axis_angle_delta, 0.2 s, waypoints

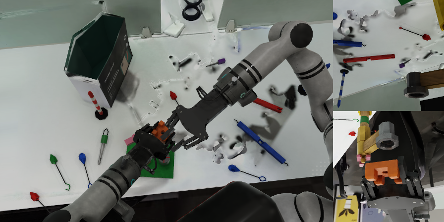R 258 -58 406, -7 96 -28, -100 -8 -1, 28. L 304 -64 319, 30 -80 -52, 94 35 1, 40. Camera 124 49 1017, 30 -20 -93, -57 -82 0

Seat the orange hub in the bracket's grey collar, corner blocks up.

right position: 0.0 0.0 0.0; rotation: 0.09 0.92 -0.38 0.1; gripper: 2.9
left position: -0.2 -0.1 -0.7; rotation: 0.18 -0.75 -0.63 1.5; gripper: 0.0
